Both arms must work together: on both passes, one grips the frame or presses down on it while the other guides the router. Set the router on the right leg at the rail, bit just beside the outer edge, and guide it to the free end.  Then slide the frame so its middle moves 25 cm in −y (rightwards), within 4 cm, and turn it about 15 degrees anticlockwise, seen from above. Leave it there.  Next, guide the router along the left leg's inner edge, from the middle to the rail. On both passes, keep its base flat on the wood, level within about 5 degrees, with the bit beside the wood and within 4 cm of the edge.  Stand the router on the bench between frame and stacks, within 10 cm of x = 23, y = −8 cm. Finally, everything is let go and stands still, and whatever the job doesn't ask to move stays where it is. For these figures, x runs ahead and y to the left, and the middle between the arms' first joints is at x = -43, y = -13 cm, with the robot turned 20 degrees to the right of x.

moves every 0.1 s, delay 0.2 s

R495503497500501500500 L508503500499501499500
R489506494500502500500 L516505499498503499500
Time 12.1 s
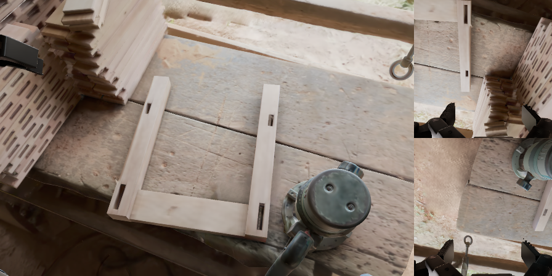C559 R597588309506589545401500513087 L414586335504588548401498512088

R480512488500504500500 L528509499496505498500
R475515486500505501500 L533511498495506498500
R463522479501507501500 L548516498493508496500
R455527474501509501500 L559520497492510496500
R447531469501510500500 L569524497490512495500
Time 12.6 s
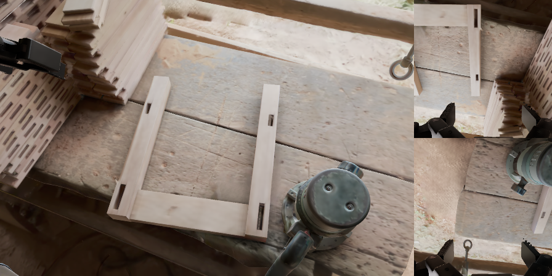C559 R587594304507589545402498519087 L426590335510590542402502519088

R446532468500511501500 L571524497490513495500
R444533467500511501500 L573524497489513494500
R445533468500511501500 L573522497490513495500
R445533468501511501500 L572522497490512495500
R445533468501511501500 L572522497490512495500
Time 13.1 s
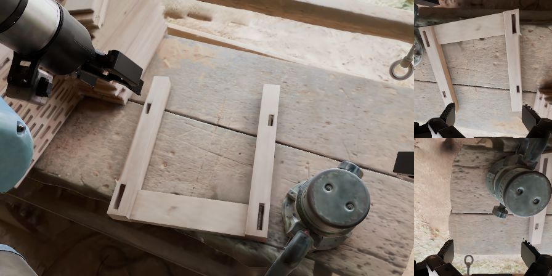C559 R562609289514589543407497536087 L458602334525594523408515537088

R445532467501511501500 L572523497490512494500
R445533468500511501500 L573523497490513494500
R445533468501511501500 L572523496490513494500
R444534468501511501500 L572522496490513495500
R445536469501510501500 L572522496490513495500
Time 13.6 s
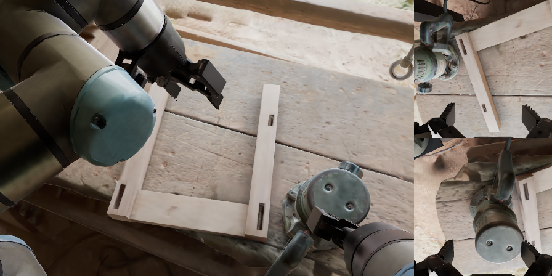C559 R537624274520589541415495552087 L492612332535594502419530551088

R447539470500511501500 L572523497490513495500
R461548483500509501494 L572523497490512494500
R475556495500507501494 L572523497490512494500
R494554508500503500489 L570526494491512495500
R503544512500501500495 L568531492491512496500
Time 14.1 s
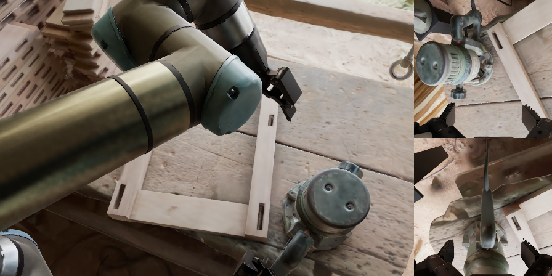C559 R517645264525589538424493564081 L524623331541589479433545559088

R508529511500500500494 L559540487494508497500
R506519508 L550547484495505497500
R502508503 L535546481498502499500
R501503501 L526541483
R500500500 L515528487
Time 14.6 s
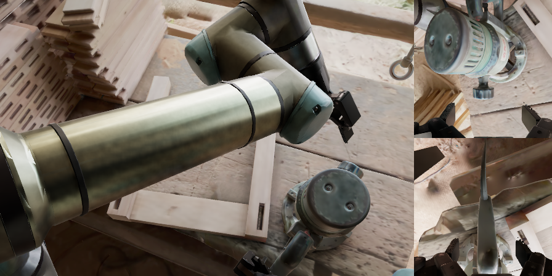C559 R518658268525589538424493565075 L550641326542584465443554562088

L509520492
L504509496
L502504499
hold
hold
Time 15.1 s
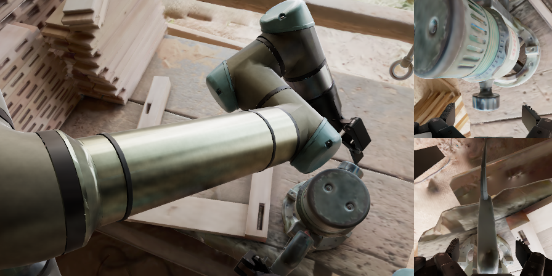C559 R518658268525589538424493565075 L554649322542584465443554562088

R500503501 L502503499
R501506502 L503506498
R504513505500500500494 L507514495500500500495
R506518507500500500494 L509520492500500500495
R508526511500500500489 L514528488500500500489
R508530512499500500494 L516532487500500501494
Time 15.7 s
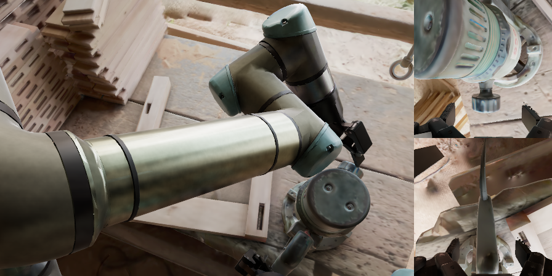C559 R519662269525589538424493565069 L556653320542584465443554562083

R508528512499500500491 L515531488500500501491
R507524509499499500495 L512527490
R505516506500499500494 L508518493
R504512504 L506513495
R502505502 L502506498
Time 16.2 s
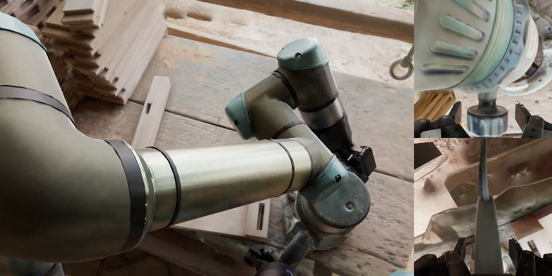C559 R522673274524589538424493565059 L562666316542584466443554562073

R501502501 L501503498
hold
hold
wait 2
R500500500500500501460 L500500500500499500460
R500500500500500501460 L500500500500499500460
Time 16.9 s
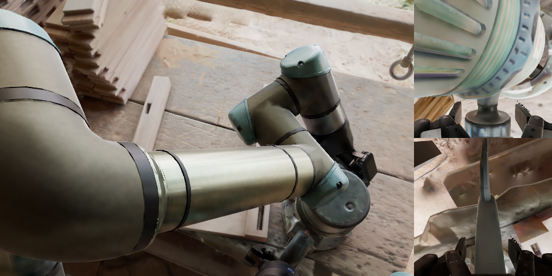C559 R523674275524589538424493565058 L563667315541584466443554562073

R500500500500500500460 L500500500500500500460
R500500499500500500460 L500500500500500500460
R500500500500500500465 L499500501500500500460
R500500500500500500465 L500500501500500500460
R500500500500500500465 L500500501500500500460
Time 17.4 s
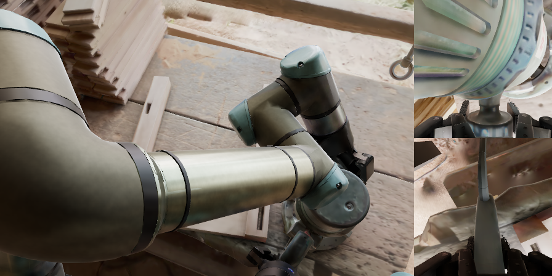C559 R523674275524589538424493565035 L563667315542584466442554562053

hold
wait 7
R500497500 L500498501
R501495500 L500495501
R502487499499498500490 L499488502499498500490
R503481500 L500480503499497500490
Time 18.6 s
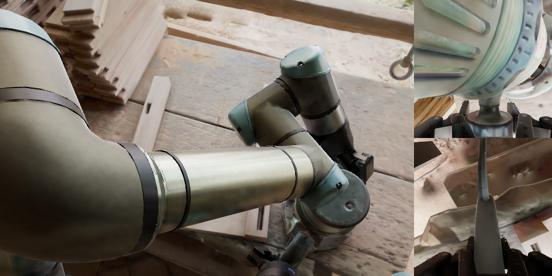C559 R523674274524590538424493564035 L563667315541584466442553562053

R504470500499496500490 L500471505498496499490
R505465499499495501490 L500466505498495499490
R502460497498492501490 L494463506497493499490
R499461496497491501490 L488463506496491499490
R489472494496489500490 L474477507495489499490
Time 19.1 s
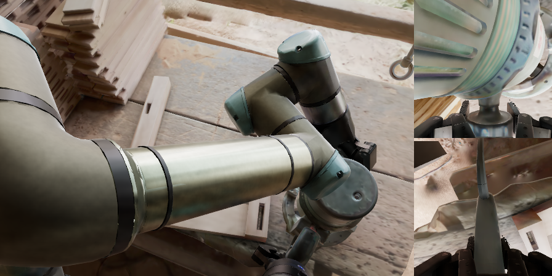C559 R525662273521591536419495559035 L561657317543584466438555556054

R482485493495488501490 L465490506495488499490
R477495492495488501490 L459502506495488499490
R477496493495488501490 L460502506495488499490
R479497494495489500490 L461503505495489499490
R480497494495489500490 L463502505496489499490
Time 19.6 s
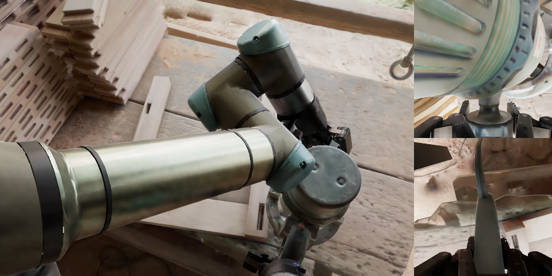C559 R518654270514594532410499544035 L546654319549581468429559538054

R484498496496492500490 L471500504497491499490
R486498497497493500490 L477500503497493499490
R491498499498496500490 L486498502498496499490
R494498499499496501490 L491497501499497499490
R497498500 L497496501
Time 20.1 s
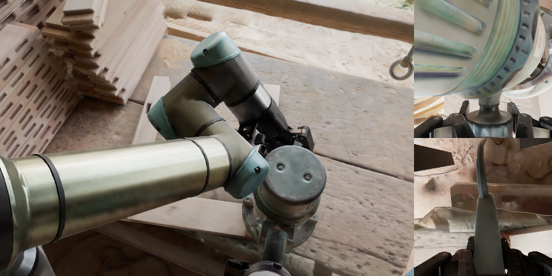C559 R511654267511595528405502532035 L532656320553579469424560525054

R498499500 L500496501
L502496501
L502496501
L502496501
L502496501
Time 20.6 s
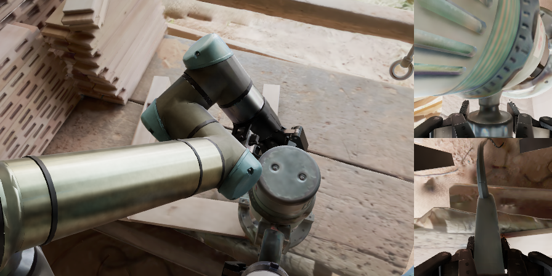C559 R510654267510596528405501530035 L531656321553579470424560524053

L502496501
L502496501
L502496501
L502496501
L502496501
L502496501
L502496501
L502496501
R499501501 L502498501
R499503501501501500490 L502500501
R499508502501501499490 L503504501501501498490
R499511502 L504507501
R499510501500501499490 L503506501500501498490
R499507501 L503504501
R499503501 L502500501
L502499501
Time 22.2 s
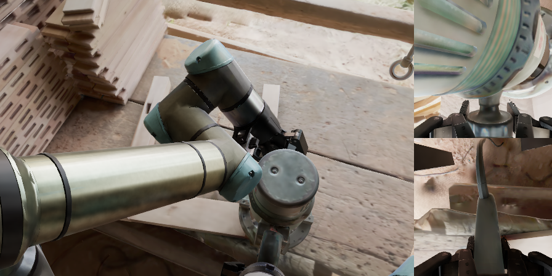C559 R510658268512595528405502532035 L531659321554578469425561525053

L502497500
L502497500
L502497500
L502497501
L502497501
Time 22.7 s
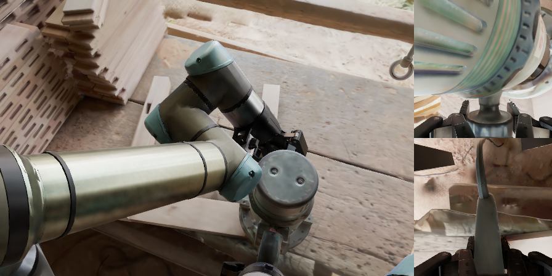C559 R510658268512595528405502532035 L531660321554578469425561525053

L502497500
L502497500
L502497500
R499499500500500500531 L502496501
R499499500500500500531 L501496501
R499499500500500500531 L502497500
R500500500500500500523 L501497500
R500500500500500500510 L501497500
L501497500
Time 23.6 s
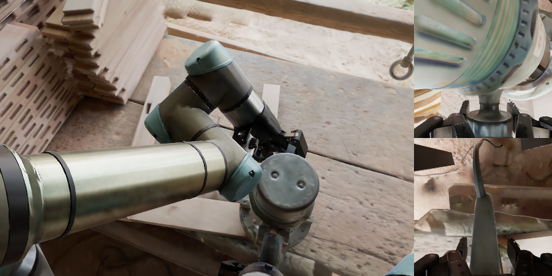C559 R510658268512595528405502532066 L531660321554578470425561525053

L501497500
L501497500
L501497500
L501497500
L501497500
L501497500
R499497497 L501497500
R498493494 L501497500
R495482485 L501497500
R493473478 L501497500
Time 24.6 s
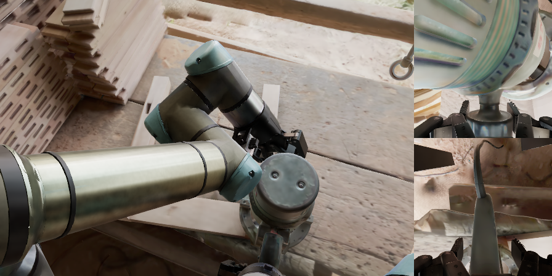C559 R509657267512595528405502532066 L531660321554578470425561525053

R484470476502499497495 L501497500
R477473478504498495495 L501497500
R464500504508495489482 L501497500
R457524527510492485487 L501497500
R454540547512491482474 L501497500
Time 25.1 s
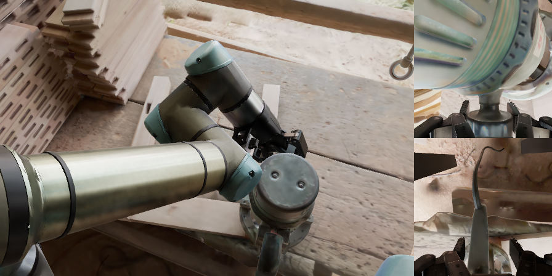C559 R501646259516593533405506529060 L531660321554578470425561525053

R456535551512491483486 L501497500
R461530558511492484471 L501497500
R464526562510492484484 L501497500
R468523562510493485471 L501497500
R470522561509493486486 L501497500
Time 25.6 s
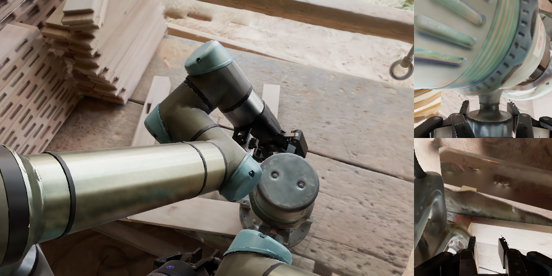C559 R481662283534578552406528519018 L531660321554578470425561525053

R482526547506496491483 L501497500
R493531534504497494500 L501497500
R503533519502499498500 L501497500
R506532514 L501497500
R506524508 L501497500
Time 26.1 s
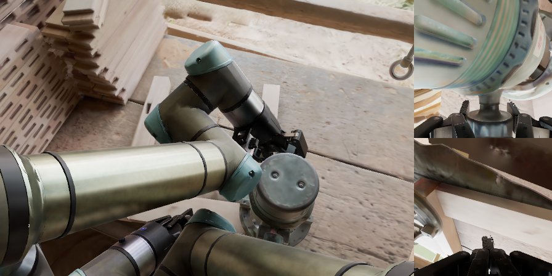C559 R473675303540567562409539516000 L531660321554578470425561525053

R505519505 L501497500
R502509502 L501497500
R502505501 L501497500
L501497500
L501497500
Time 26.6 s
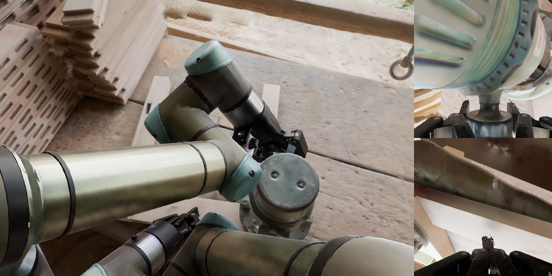C559 R475682306540567562409538516000 L531660321554578470425561525053

L501497500
L501497500
L501497500
L501497500
L501497500
L501497500
L501497500
L501497500
L501497500
L501497500
L501497500
L501497500
L501497500
R500503500 L501497500
R500504500 L501497500
R500503500 L501497500
L502497500
R500500500 L501497500
R499501500 L501497500
L501497500
L502497500
R500501500 L502497500
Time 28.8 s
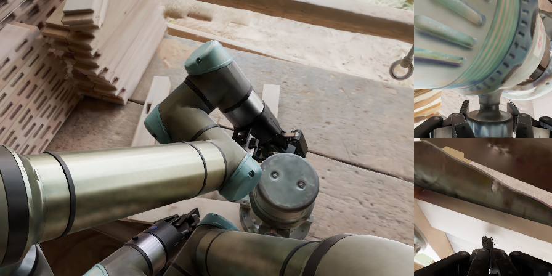C559 R475683306540567562409539516000 L531660321554578470425561525053

L501497500
L501497500
R500502500 L501497500
R500502500 L502497500
R500502500 L502497500
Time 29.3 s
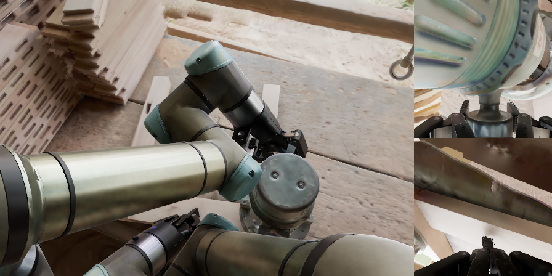C559 R475684306540567562409538516000 L531660321554578470425561525053

L501497500
R500501500 L501497500
L501497500
R500502500 L502497500
L502497500
L501497500
L501497500
L501497500
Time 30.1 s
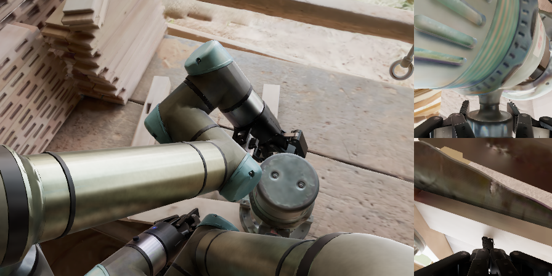C559 R475684306540567562409538516000 L531660321554578469425561525053

L502497501501501499490
L502497502
L502498504
L502498507
L502497509500500498490
L502497510
L503497509
L503496510
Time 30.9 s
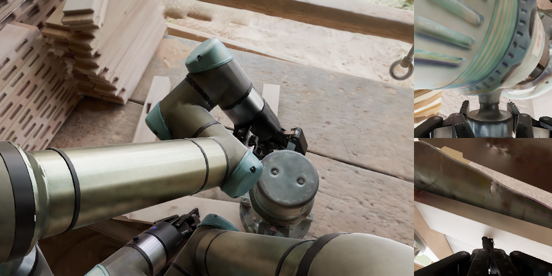C559 R475684306540567563409538516000 L532660323555578469426562525053

R500502499 L503497509
R500502499 L503497510500500499490
R500502499 L503497509
R500502499 L503496510
R500502499 L503496511499500498490
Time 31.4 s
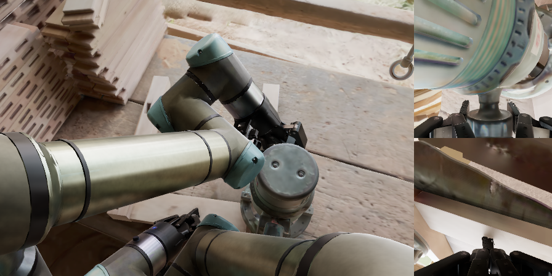C559 R475684306540567563409538516000 L532660327555577469426562525053

R500502499 L503497514
R500502499 L503497516
R500502499 L504496516
L504496517
L504496516
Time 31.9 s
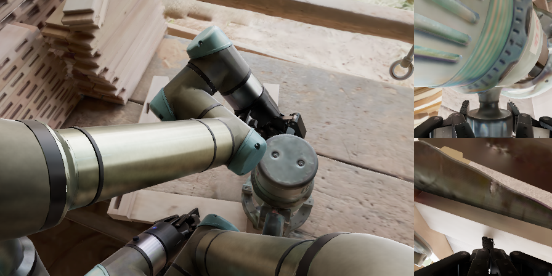C559 R475684306540567563409538516000 L533660332556577468427563524053

L504496517
L504496516
L504496517
L500500500
R500501499 L500500500500500500490
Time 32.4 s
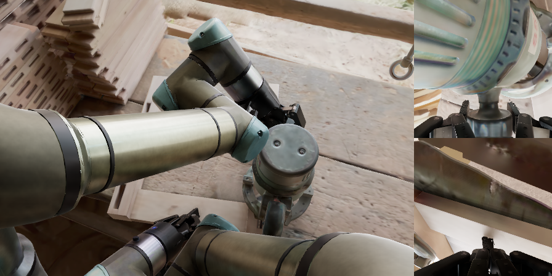C559 R475684306540567563409538516000 L534660337555577467426563524053

L499503491
L500502496
L502499495499501501460
L502499493499500500460
L501499495499500500461
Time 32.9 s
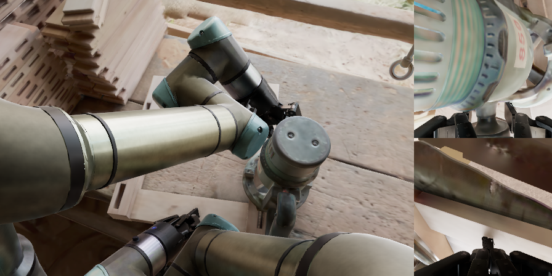C559 R475684306540567563409539516000 L533661338555577468426563525040

L500499495499500500462
L500499496499500500463
L502500498499500500463
R501502501 L503500499
R501502501 L503500500
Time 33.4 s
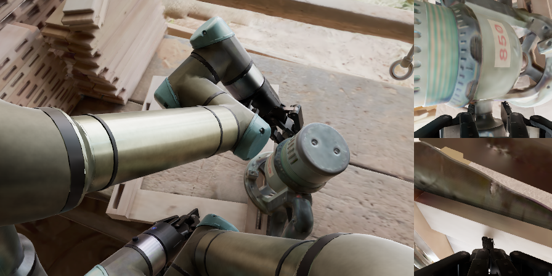C559 R475684306540567562409539516000 L534660337555577467426563524037

R501503500 L503499500
R501502499 L503499500
R500503501 L502499500
R501503500 L502499500
R500503501
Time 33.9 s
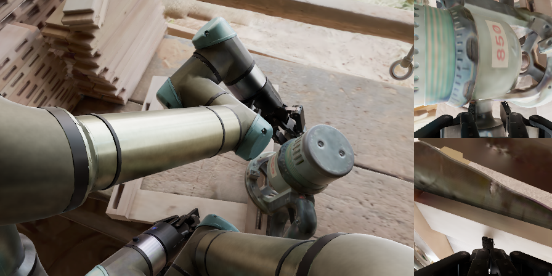C559 R475684306540567562409539516000 L535661337555577467426563524036

R500500500
hold
L500500500
R500500500
L501500500
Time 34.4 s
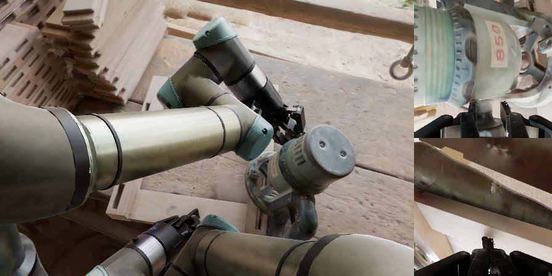C559 R475684306540567563409539516000 L535661337555577467426563524036

L502500499
L503500499
L503500499
L503499500
L503499500
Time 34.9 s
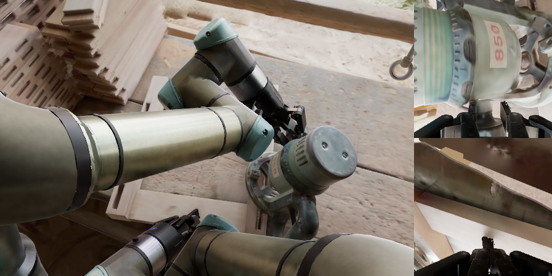C559 R475684306540567562409539516000 L536661337555577467426563524035

L503499500
L503499500
L504498500
L504498500
L503498500
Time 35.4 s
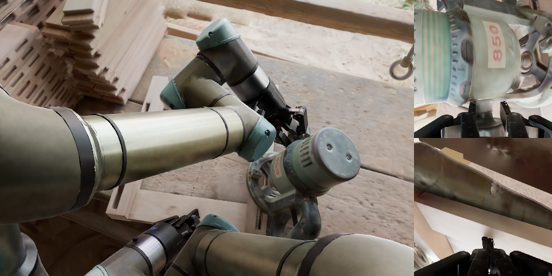C559 R475684306540567562409539516000 L537661337555577467426563524035

L502498500
L501498501
L501498501
L501498501
L501498501
